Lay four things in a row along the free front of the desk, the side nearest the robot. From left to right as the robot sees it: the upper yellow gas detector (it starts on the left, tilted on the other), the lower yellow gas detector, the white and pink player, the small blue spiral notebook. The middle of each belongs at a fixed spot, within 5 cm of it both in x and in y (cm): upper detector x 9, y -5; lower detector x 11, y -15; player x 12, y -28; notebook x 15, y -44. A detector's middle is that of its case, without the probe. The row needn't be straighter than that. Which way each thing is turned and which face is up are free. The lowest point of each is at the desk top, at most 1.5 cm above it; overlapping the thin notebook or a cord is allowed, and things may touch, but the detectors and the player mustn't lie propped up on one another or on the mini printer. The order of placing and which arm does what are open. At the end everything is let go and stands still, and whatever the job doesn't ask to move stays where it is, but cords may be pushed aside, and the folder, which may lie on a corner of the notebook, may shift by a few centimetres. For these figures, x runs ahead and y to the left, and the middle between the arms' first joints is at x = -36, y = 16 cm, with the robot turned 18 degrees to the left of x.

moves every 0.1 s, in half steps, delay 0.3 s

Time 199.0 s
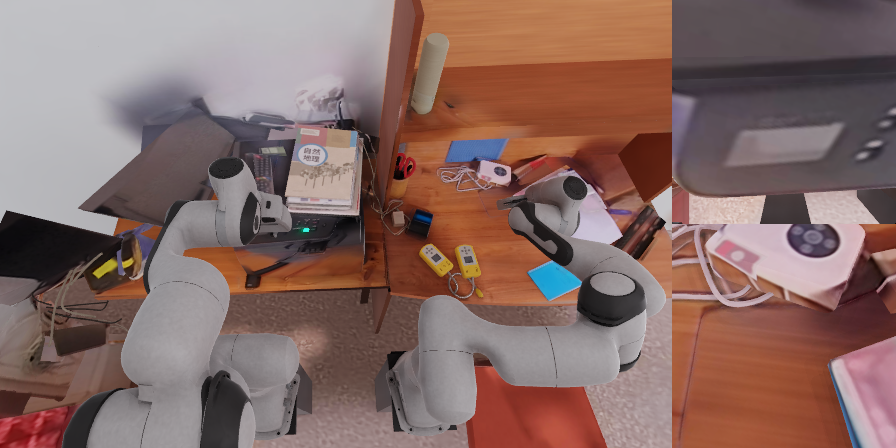C561 R652772425494590543599500515075e632685298 L441715363498600500600502501078e445628248

R496504525504506500500
R503504508
R504504497
hold
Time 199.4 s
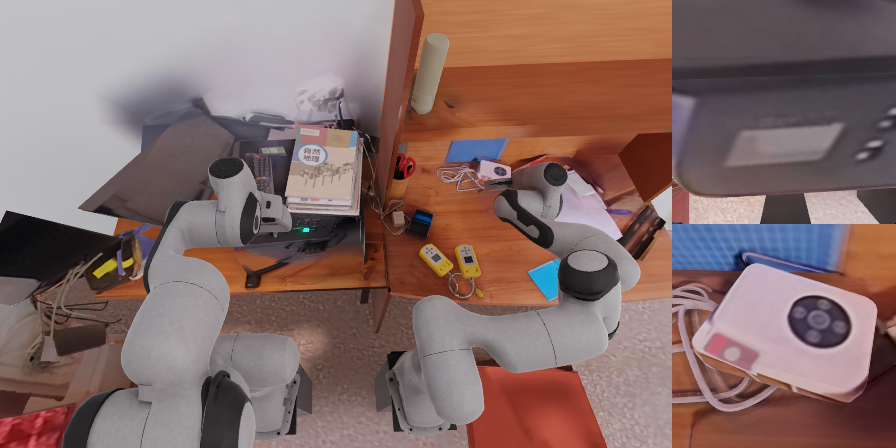C561 R647772441496587549600500507075e630690310 L441715363498600500600502501078e445628248

hold
hold
hold
R496506529
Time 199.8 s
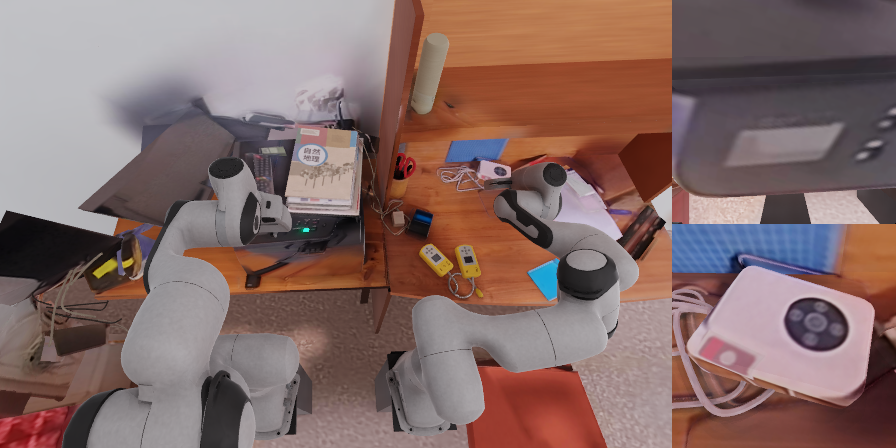C561 R647773442497587550600500506075e629691311 L441715363498600500600502501078e445628248

R492508559498500499500
R483514608
R481516634494500499500
R485516634
R491516619495500502500
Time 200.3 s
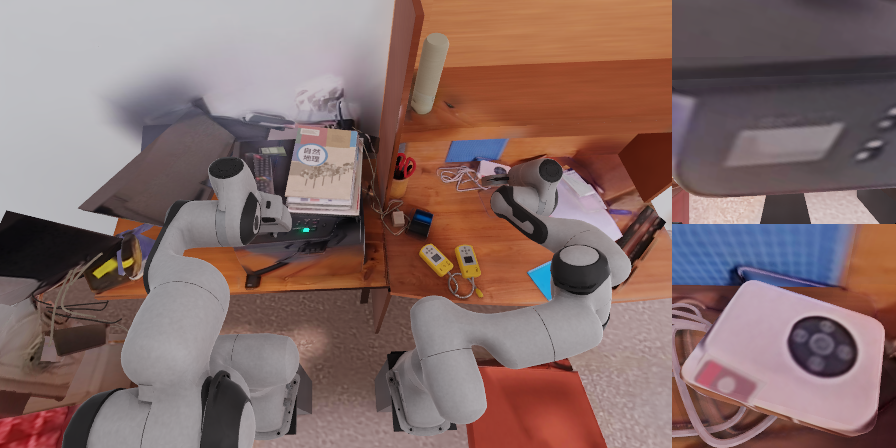C561 R646774449497587550600500506075e627694318 L441715363498600500600502501078e445628248

R499522572
R503532533
R504532509
R504528505
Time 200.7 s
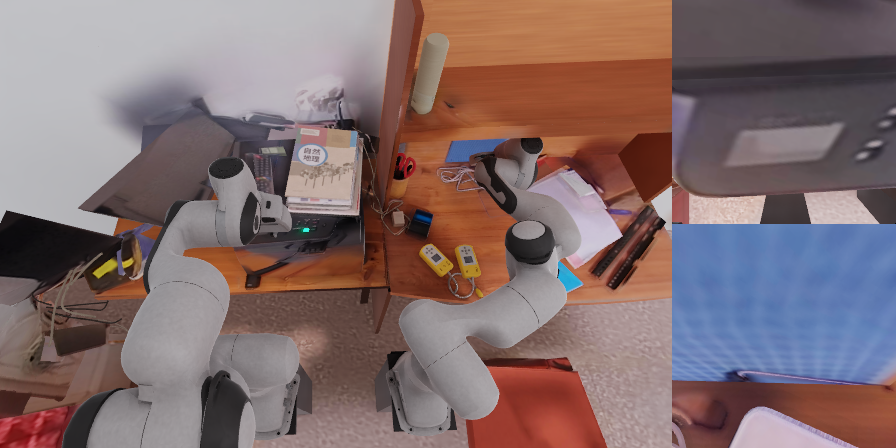C561 R641777474497588547600500506075e613707339 L441715363498600500600502501078e445628248

R501512507e484504514
R497502505e488494510
R502496501
R503496499
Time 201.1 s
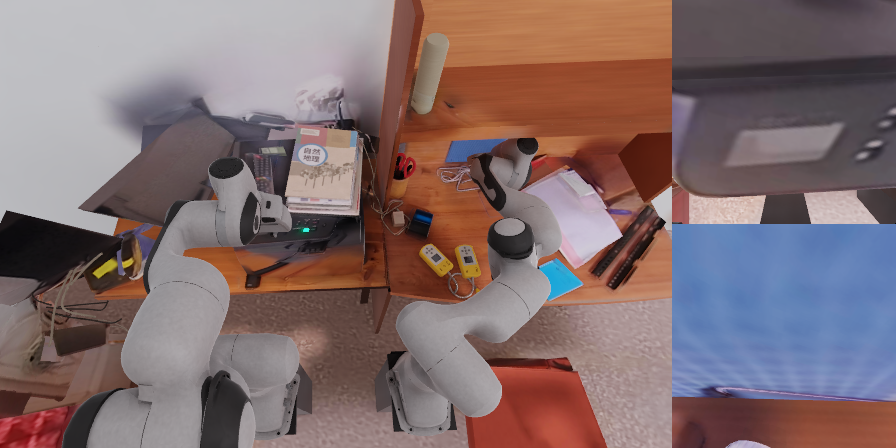C561 R642784477497588547600500506075e607714345 L441715363498600500600502501078e445628248

hold
hold
hold
hold
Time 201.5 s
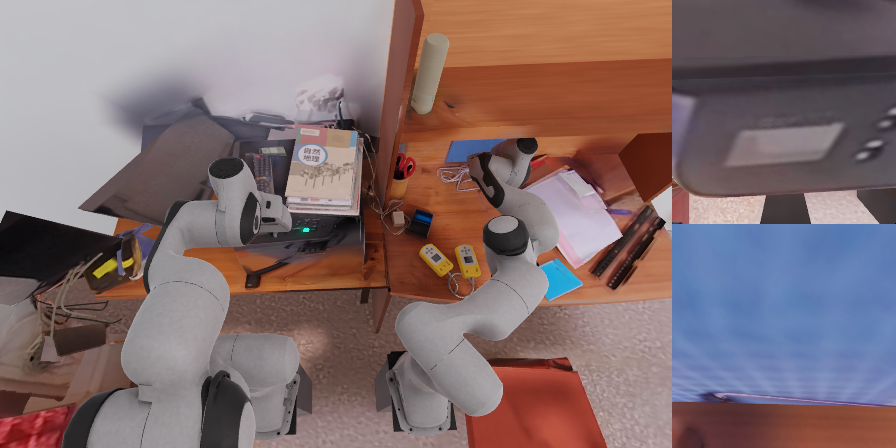C561 R642784477497588547600500506076e606713346 L441715363498600500600502501078e445628248

R493506487
R487512478
R480512460498500499500
R475510449494500499500
R467504441492502498500
R500500500500500500500
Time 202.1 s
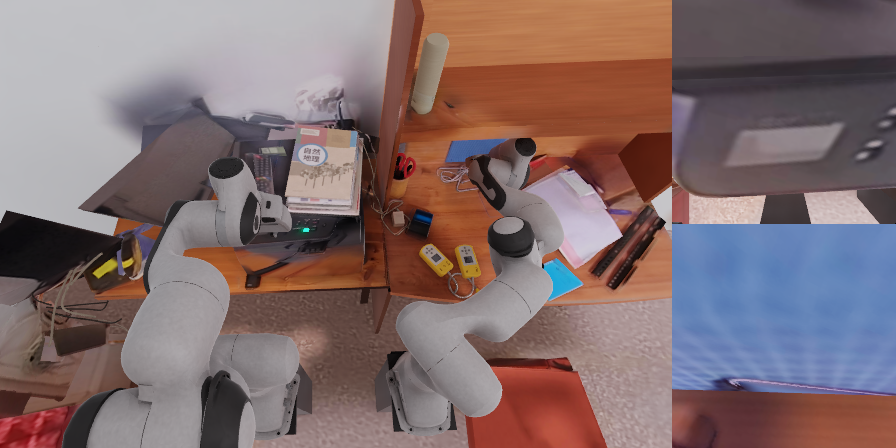C561 R640785475497588547600500506076e608711344 L441715363498600500600502501078e445628248

R500500500500500500500
R518502509
R499506502
hold
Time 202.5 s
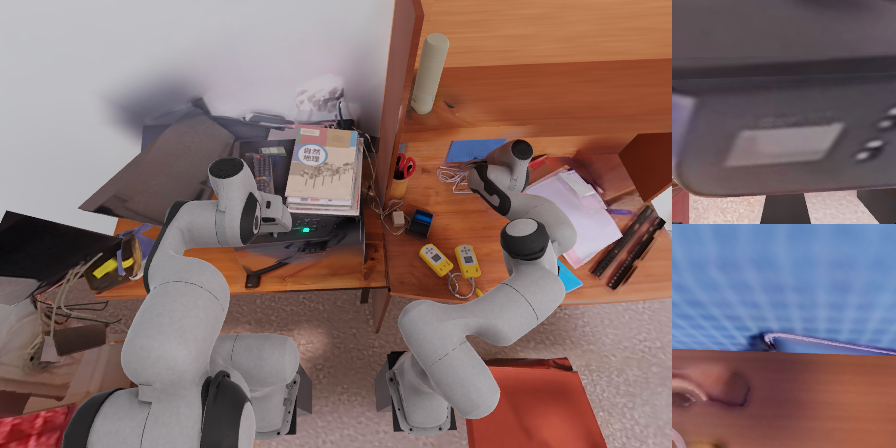C561 R638785470497589545600500507076e613706340 L441715363498600500600502501078e445628248

hold
hold
hold
hold
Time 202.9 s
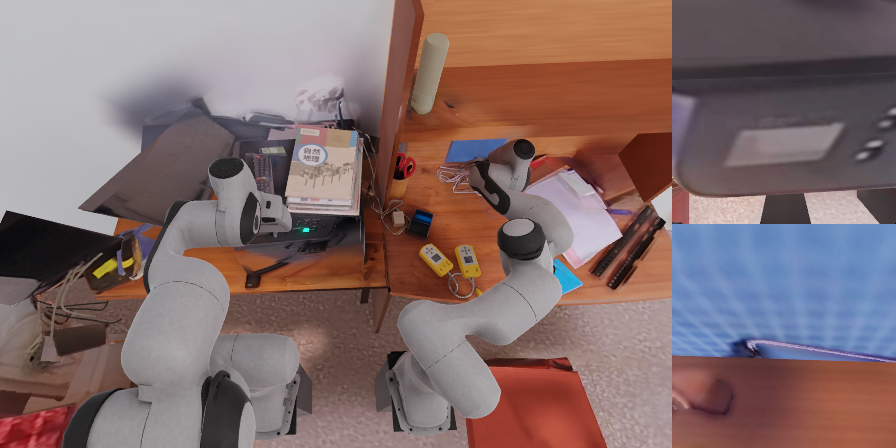C561 R639785471497589545600500507076e612707340 L441715363498600500600502501078e445628248

R496500491
R491500482
R486498470498502499500
R486496466
R476498459496502500500
R470500453493500501500
R463500445491500500500
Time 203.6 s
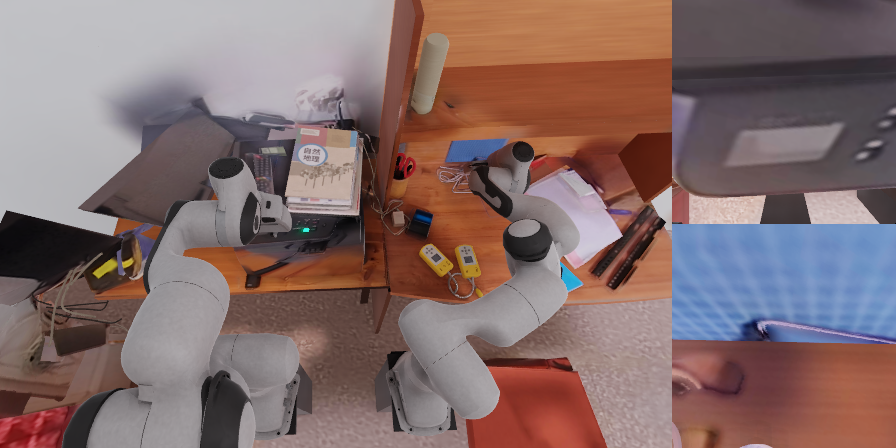C561 R637785468498589545600500506076e615704338 L441715363498600500600502501078e445628248

R459498443494500499500
R462500433494500499500
R470500426494500499500
R486498418494500499500
